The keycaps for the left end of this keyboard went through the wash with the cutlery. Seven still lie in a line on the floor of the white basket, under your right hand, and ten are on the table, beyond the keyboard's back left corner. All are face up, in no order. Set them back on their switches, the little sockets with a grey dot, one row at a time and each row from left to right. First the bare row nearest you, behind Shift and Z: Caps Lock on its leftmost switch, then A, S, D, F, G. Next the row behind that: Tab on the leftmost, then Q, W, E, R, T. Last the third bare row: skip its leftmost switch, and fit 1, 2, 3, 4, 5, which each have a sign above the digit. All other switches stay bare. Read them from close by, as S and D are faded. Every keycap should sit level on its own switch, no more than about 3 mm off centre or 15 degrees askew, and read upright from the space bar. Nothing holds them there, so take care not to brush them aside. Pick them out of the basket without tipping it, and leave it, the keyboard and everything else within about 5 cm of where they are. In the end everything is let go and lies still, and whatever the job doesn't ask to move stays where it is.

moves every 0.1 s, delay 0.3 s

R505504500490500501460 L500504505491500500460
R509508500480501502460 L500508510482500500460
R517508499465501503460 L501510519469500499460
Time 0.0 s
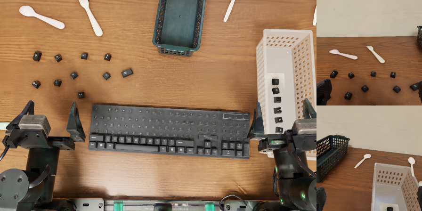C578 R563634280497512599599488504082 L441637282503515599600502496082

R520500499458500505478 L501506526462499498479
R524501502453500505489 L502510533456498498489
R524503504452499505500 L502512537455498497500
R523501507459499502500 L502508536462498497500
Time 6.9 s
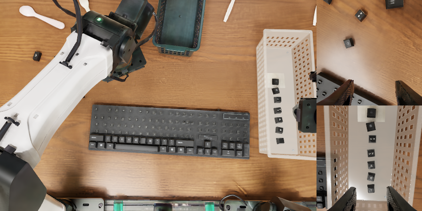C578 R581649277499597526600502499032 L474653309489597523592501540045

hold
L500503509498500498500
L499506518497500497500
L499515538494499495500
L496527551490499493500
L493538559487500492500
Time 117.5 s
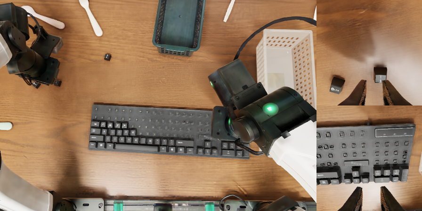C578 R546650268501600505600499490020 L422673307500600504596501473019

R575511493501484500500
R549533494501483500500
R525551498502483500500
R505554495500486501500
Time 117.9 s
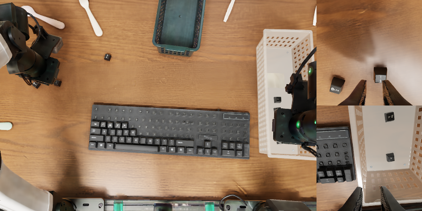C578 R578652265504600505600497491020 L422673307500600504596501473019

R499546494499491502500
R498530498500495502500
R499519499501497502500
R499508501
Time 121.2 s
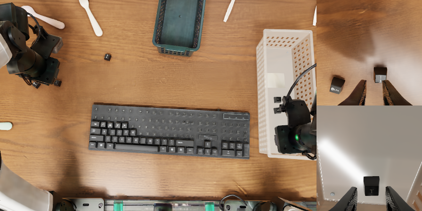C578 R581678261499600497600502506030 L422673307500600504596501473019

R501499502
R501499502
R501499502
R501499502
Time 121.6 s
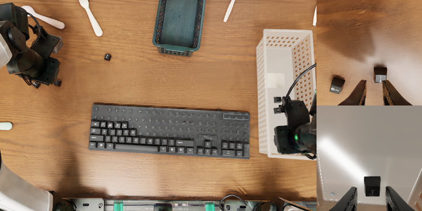C578 R581678261498600496600502506030 L422673307500600504596501473019

R501499502500500499479
R501499501500500499479
R502499501500500499490
R501499500500500500495
R501500500500500500495
R500500500500500500495
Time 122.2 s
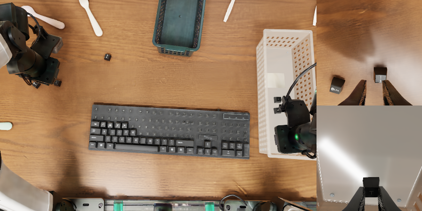C578 R581678261498600497600502506015 L422673307500600504596501473019

R502490506505500498504
R504480512511500496500
R504462512511501496500
R503449508507501498500
R495436506504502500500
R488429508504503501500
R464443512505504501500
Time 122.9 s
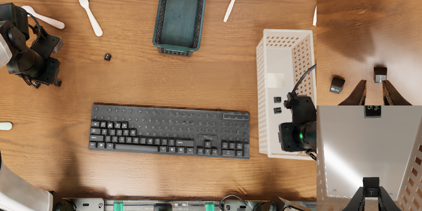C578 R582666264501600503600499505015 L422673307500600504596501473019

R443461516505505501500
R426485512503508502500
R424496510501512503500
R424506509500515503500
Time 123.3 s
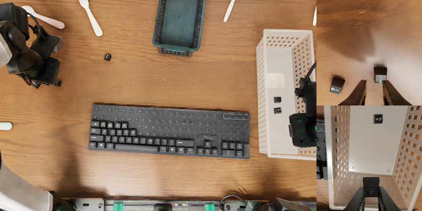C578 R572649267500600505600499509015 L422673307500600504596501473019

R425511511500516502500
R425514511500516502500
R425516511500515502500
R425517511500514502500
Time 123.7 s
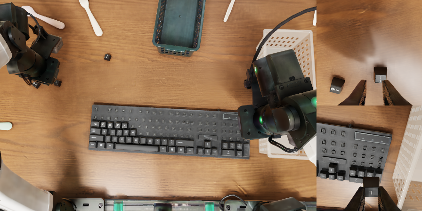C578 R544650271498600506600502508015 L422673307500600504596501473019

R425517511500513502500
R425517511501512502500
R425517512501511502500
R430517509501510502500
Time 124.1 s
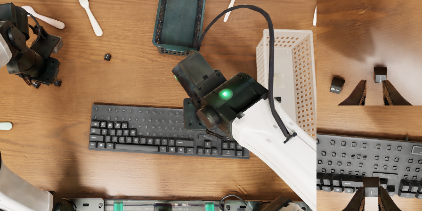C578 R514657276496600505600504500015 L422673307500600504596501473019

R435518507501510502500
R449519499500509502500
R460521493500508501500
R477518490500506501500
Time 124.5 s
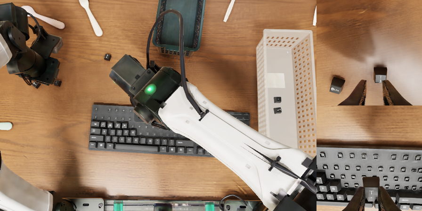C578 R492662279495600505600506495015 L422673307500600504596501473019

R486514491501505501500
R495508494501503500500
R501507494500502498500
R504508495499501497500
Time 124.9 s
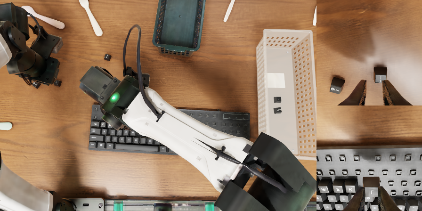C578 R481667278492599507599509490015 L422673307500600504596501473019

R504508496499501497500
R504508496
R504507496
R504506496
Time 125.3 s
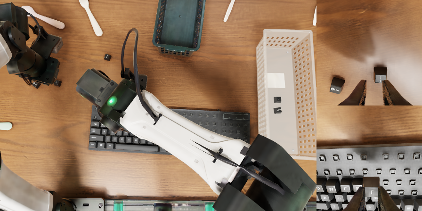C578 R480667278491599507599510489015 L422673307500600504596501473019

R504505497
R504504497
R503504498
R502502498
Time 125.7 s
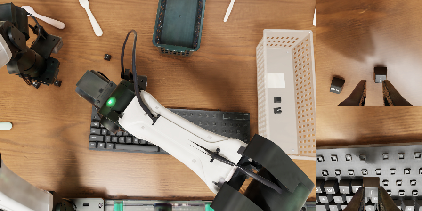C578 R481668277492599507599508488015 L422673307500600504596501473019

hold
hold
hold
hold
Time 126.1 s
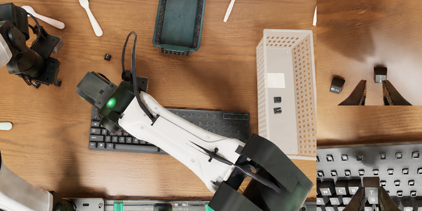C578 R481669277493600506599507488015 L422673307500600504596501473019

R500502499500499499500 L501503499499500500513
R500505497499497498500 L502505497498500500513
R499510494498496497500 L503510496497500500507
R497513492498495497500 L504514494495500500500
R496511491498496498500 L504514494495500500500
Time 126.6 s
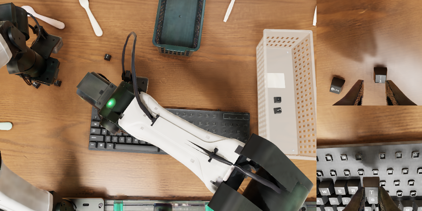C578 R481669276494600506599507488015 L422674307500600504596501473031

R495507491499497499500 L504512495496499500500
R496503493 L503507497
R497502494 L503504497
R499502497 L503503498
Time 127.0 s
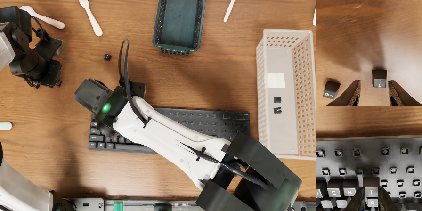C578 R480673273497600504600503492015 L423677306501600499596499473031

L503503498
L503503498
L503503498
L503503498
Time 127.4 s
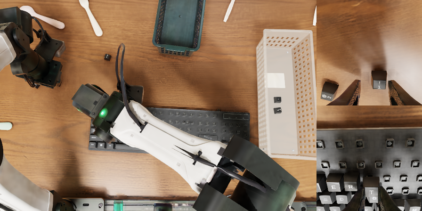C578 R480674272498600504600503493015 L423677306501600499596499473031

L503502498
L502502498
L501502498
L500502498
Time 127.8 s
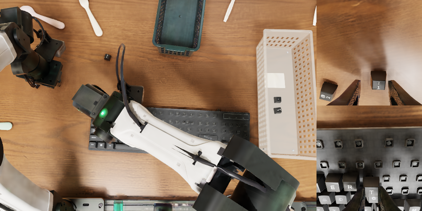C578 R480674272498600504600503493015 L423678306501600499597499474031

L500501498
hold
hold
hold
hold
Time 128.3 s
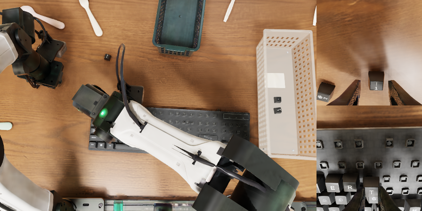C578 R480674272497600504600503493015 L423678305501600498597499474031

R499500500500500500514 L500500500500501500478
R500500500500500500505 L500500500500501500478
L500500500500501500490
hold
hold
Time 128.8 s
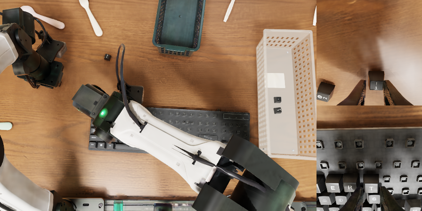C578 R480674272498600503600503493024 L423678305501600498597499474014

hold
L500500500500500500505
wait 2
R497489502502500503500 L499490504503500500500
R495480503503500505500 L499480507507500501500
R506465505503499504500 L509470502507499501500
R517451507503499504500 L518460497506498500500
R542447513503499504500 L537462487506495500500
R563454520503499504500 L550470478505492499500
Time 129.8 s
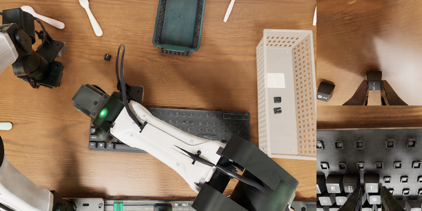C578 R481671271497600504600503493020 L425675305501600500596500473014

R580466522501498501500 L559479471503489498500
R582473519500496500500 L559482470503487498500
R580476516500494500500 L554486469503485498500
R579476515500492501500 L549489470503484497500
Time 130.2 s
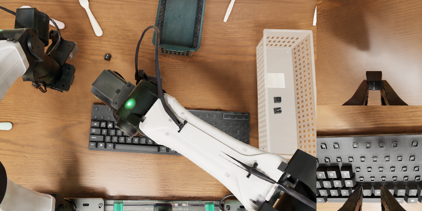C578 R498660277496600506599505489020 L439668299500600503596500472014

R579476515501492501500 L534497472502484497500
R579477515501491501500 L523503475502485498500
R579479515501490501500 L511504483503487498500
R579480514501490501500 L505502490503489498500
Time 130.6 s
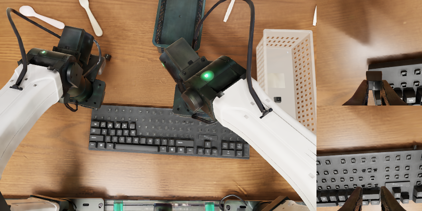C578 R527654283498600505599502487020 L456667287501600503598500479014

R579484514501489501500 L501497497503492498500
R578484516502489501500 L501494501503494498500
R575493520504488501500 L502492503504496498500
R573505522503488500500 L502492503504497498500
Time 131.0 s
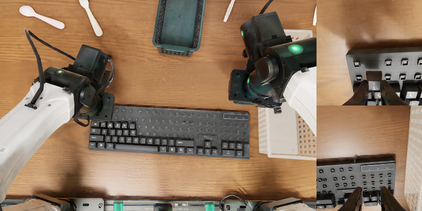C578 R556651287500600501599501486020 L459671282501600502599499488014

R549531515501489500500 L502492503503497498500
R527547512502489500500 L502492503503498499500
R508549501500491500500 L502494503503498499500
R500548493497494501500 L501496502
